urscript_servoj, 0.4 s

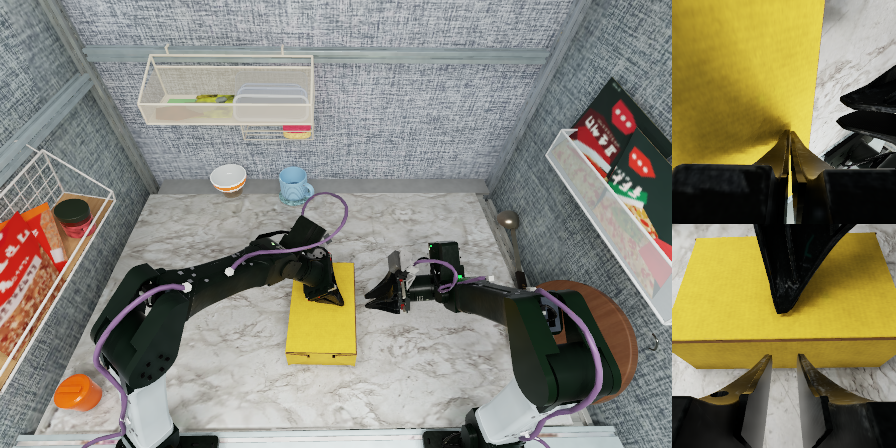R joints 7 95 42 2 -76 -49, 291 -112 105, 4 98 -19, 100 -4 -1, 21. L joints -39 111 78 -26 22 -47, 298 -42 96, 15 -60 -78, -2 -80 61, 0. Camera -76 -17 806, 65 -2 -76, -2 -100 1
servoj([0.1200, 1.6631, 0.7389, 0.0388, -1.3324, -0.8473]) # right
rq_move(192) # right
servoj([-0.6788, 1.9305, 1.3636, -0.4531, 0.3898, -0.8190]) # left
rq_move(255) # left

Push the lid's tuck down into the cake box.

servoj([0.0595, 1.6134, 0.8216, -0.2710, -1.3382, -1.0200]) # right
rq_move(73) # right
servoj([-0.6770, 1.9256, 1.3656, -0.4510, 0.3921, -0.8158]) # left
rq_move(107) # left
